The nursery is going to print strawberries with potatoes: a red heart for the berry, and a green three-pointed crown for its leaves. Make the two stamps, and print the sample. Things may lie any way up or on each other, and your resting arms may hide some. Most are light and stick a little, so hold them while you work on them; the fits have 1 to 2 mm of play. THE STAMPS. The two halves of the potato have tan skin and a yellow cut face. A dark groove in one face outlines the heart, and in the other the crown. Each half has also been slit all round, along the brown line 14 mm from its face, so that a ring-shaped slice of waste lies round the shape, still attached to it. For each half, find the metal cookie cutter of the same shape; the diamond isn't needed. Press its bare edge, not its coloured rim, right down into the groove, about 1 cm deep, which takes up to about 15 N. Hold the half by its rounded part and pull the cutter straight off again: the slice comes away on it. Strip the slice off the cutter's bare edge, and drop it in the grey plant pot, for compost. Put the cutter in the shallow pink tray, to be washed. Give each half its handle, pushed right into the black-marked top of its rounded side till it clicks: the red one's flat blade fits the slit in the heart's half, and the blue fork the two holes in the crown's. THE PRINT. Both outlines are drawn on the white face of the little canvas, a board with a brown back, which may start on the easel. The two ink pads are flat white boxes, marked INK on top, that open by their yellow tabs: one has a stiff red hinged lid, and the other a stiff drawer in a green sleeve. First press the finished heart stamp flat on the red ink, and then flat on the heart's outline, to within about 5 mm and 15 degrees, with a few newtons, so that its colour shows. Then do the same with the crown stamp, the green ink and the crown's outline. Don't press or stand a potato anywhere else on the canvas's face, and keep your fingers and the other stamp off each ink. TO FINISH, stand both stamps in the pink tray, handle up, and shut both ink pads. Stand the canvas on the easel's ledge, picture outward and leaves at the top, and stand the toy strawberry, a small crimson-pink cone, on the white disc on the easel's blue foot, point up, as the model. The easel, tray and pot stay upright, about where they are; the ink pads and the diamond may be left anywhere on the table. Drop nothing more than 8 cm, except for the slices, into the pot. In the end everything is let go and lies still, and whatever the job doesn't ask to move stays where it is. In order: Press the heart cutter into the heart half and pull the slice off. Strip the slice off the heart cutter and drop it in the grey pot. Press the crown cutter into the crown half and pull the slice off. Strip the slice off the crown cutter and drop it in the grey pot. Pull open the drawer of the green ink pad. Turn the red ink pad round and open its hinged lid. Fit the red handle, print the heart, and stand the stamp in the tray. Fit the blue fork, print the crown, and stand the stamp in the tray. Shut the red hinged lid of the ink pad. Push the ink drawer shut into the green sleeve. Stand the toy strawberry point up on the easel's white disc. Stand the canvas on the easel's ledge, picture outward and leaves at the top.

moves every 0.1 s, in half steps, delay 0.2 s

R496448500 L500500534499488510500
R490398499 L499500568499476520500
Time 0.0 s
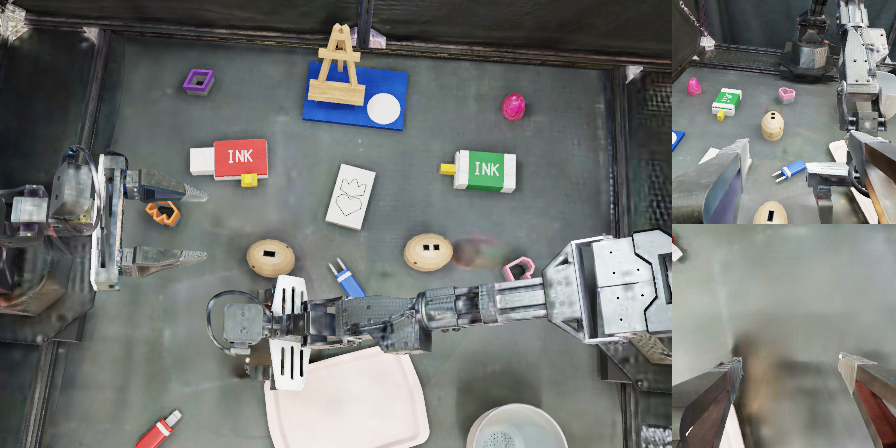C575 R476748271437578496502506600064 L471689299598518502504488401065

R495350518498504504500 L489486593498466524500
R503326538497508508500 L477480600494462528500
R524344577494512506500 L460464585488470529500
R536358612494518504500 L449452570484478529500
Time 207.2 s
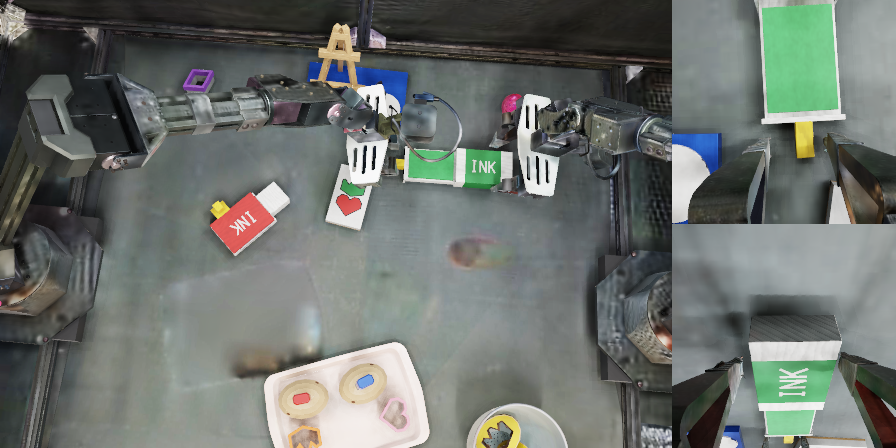C575 R571752339473596502492500400064 L533754342550587496492500400036

R496514500 L505500492
R498508500 L505498492
L505498492
L505498492
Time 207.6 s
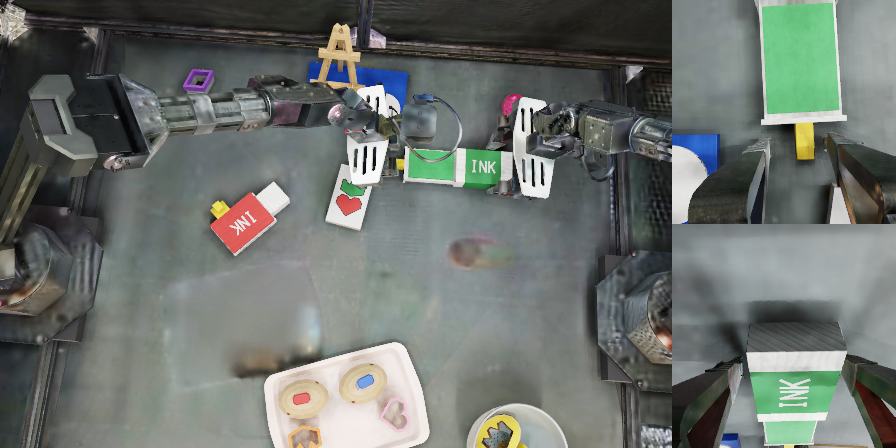C575 R570755339473596502492500400064 L533755342550587496492500400036

L505496492
L505494492
L503496492
L504496494
L502498496
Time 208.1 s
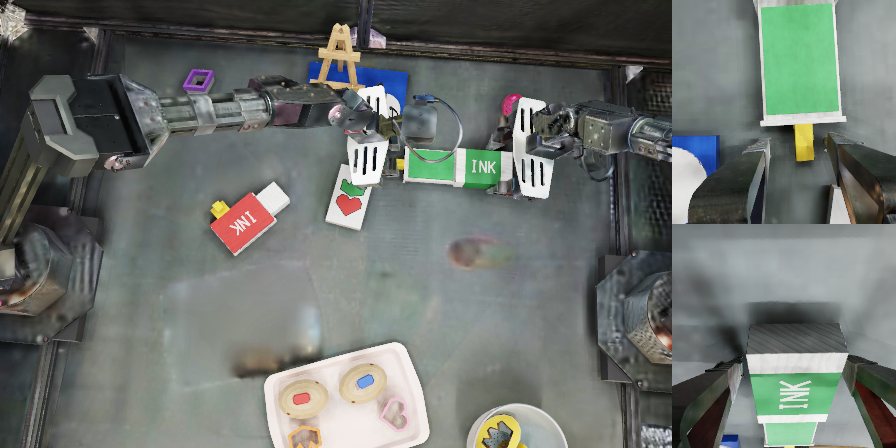C575 R570755339473596502492500400064 L533755342550587496492500400036

hold
hold
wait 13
R498500500500500500460 L498500502500500502464
R498500500500500500460 L502498500502500500464
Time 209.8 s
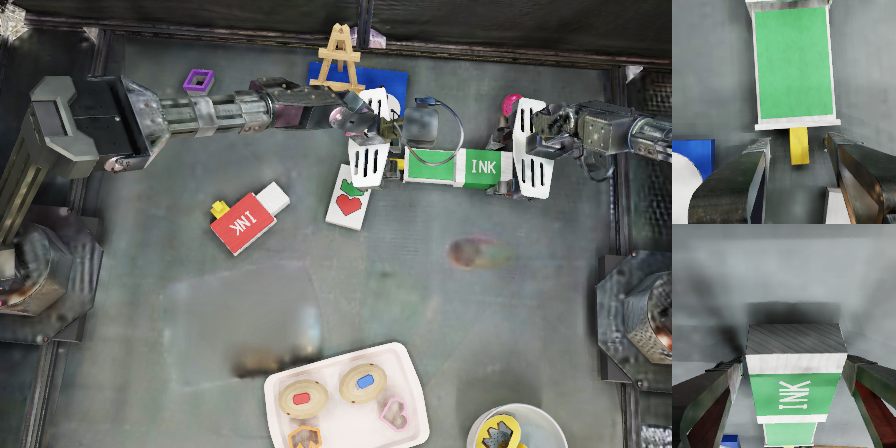C575 R570755339473596502492500400064 L534755341550586496491500400036

R500500500500500500460 L500498500500500500478
R500500500500500500460 L500498502500500500490
R500500498500498500460 L500500500500500500490
L502498500500500500490
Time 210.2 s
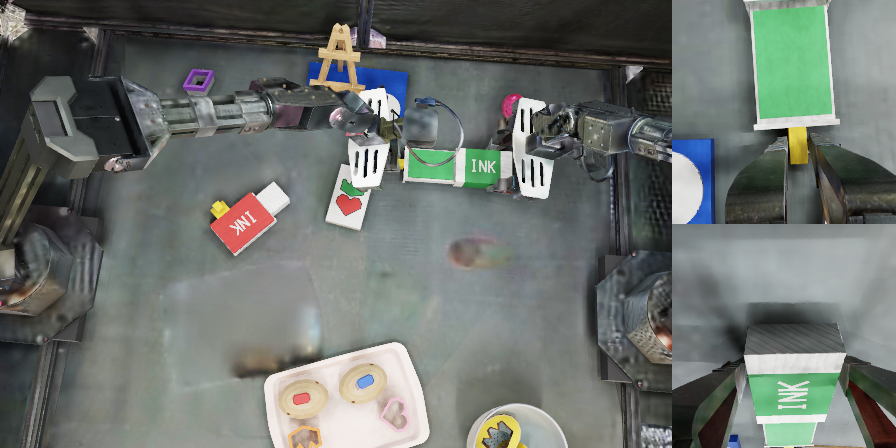C575 R570755339473596502492500400056 L534755341550587496491500400012

R502504496498498498490
R507510491
R505510492 L528496498
R505510492 L554498496
R504508494 L574500493
R506508494 L574498495
R506508494 L552500496
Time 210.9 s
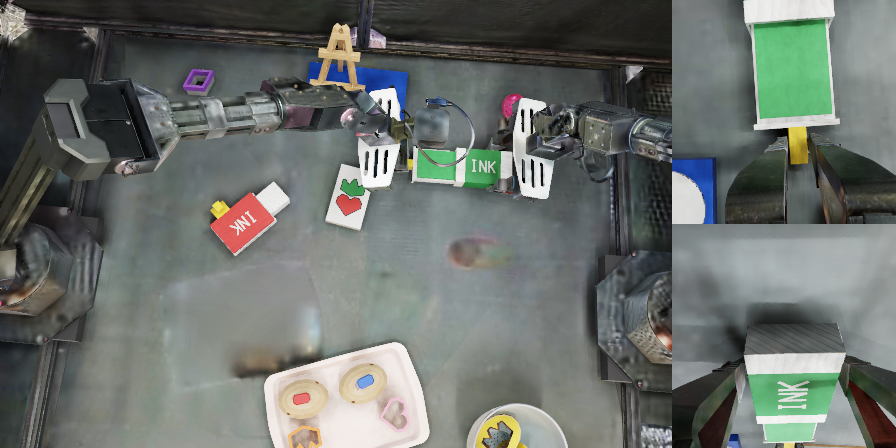C575 R570755339473596503492500400056 L537754341549587496491500400012

R503508492 L544500497
R504508494 L542500497
R505510492 L542498497
R505510492 L536500499
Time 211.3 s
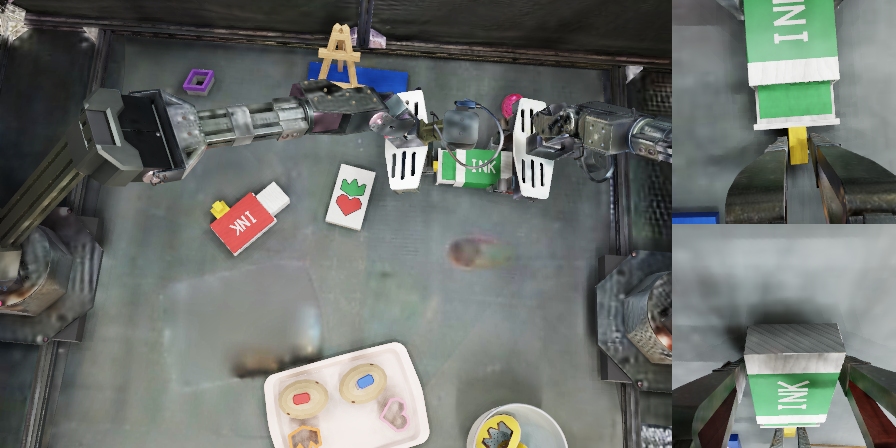C575 R570755339473596503492500400056 L548754340549587496491500400012

R506508494 L526498500
R504508494 L518496495
R502504496 L515494491502500496490
R502504498 L515492487
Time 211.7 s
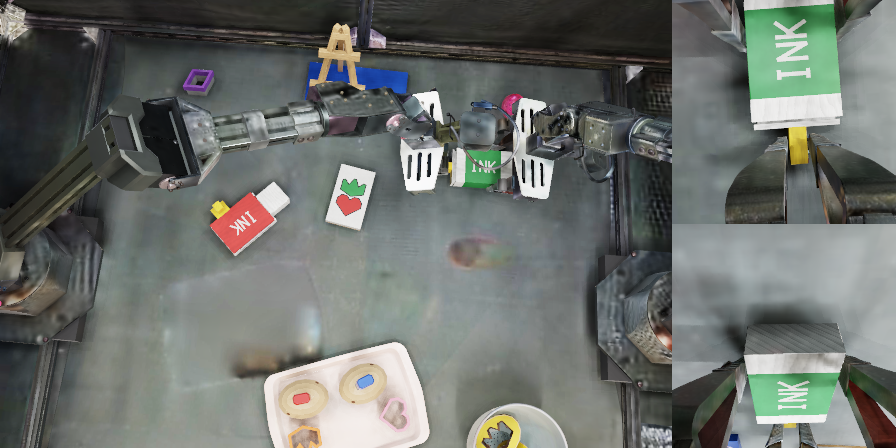C575 R570755339473596503492500400056 L553755340549587496491500400012

R500502498500500498490 L517488483502502494490
R498500502 L519490479502504494490
L520486476501504492490
L520488476502504494490
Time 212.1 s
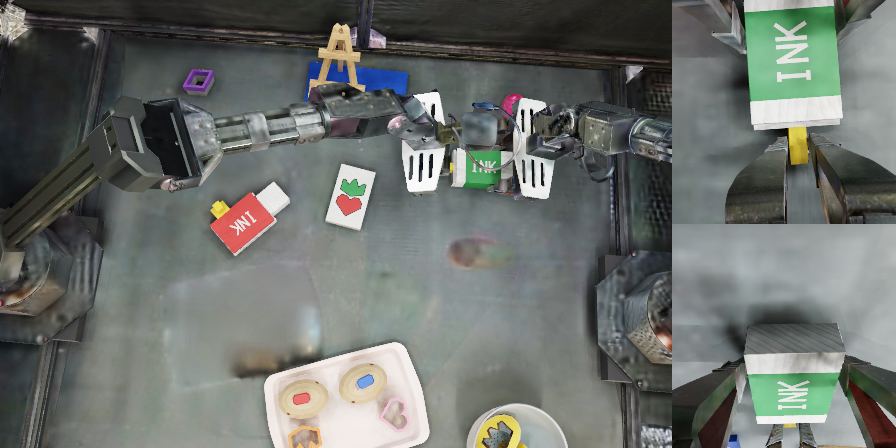C575 R570755339473596502493500400056 L553755339549587496491501400012

R496500502 L518486477500504494490
L519486479500504494490
R496498502 L518486477502504494490
L519486479502504494490
R496500502 L518486477502504494490
R494500500 L517488479502504494490
R494500502 L517486481502504494490
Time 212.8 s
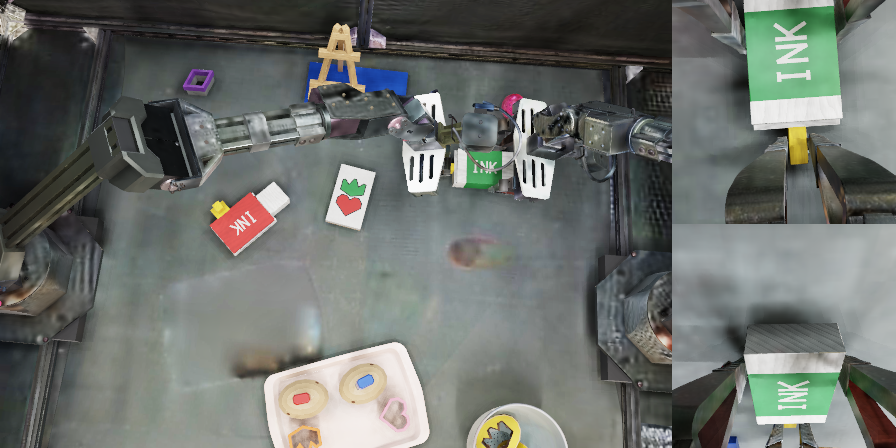C575 R571755339474597502493500400056 L553755339549587496491501400012

R494500502 L515486481502504494490
R494498502 L515488481500504496490
R496496502502500502490 L502500496500500500490
R498496500 L487510511500498504490
R500496500502498502514 L489510511500498504516
R498494500502498502510 L491508509500498502516
